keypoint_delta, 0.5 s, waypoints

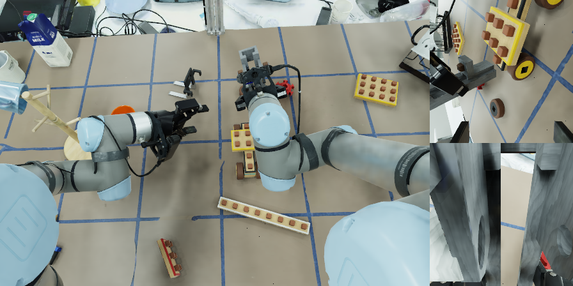R 93 682 475, 4 67 74, 96 -23 16, 48. L -75 689 394, 74 53 41, -45 85 -27, 87. Camera 802, -5 91 42, 100 5 0

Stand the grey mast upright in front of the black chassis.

R468528459522446539446477520 L501500500497503499501496502
